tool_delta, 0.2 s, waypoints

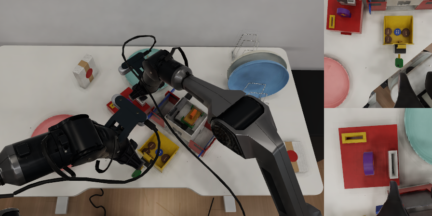R -38 735 425, -17 97 20, 75 0 66, 44. L -73 583 191, 20 94 26, 78 1 -62, 26. Camera 854, 2 90 44, 100 -2 0

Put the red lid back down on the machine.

R505488506501499493499 L500500500
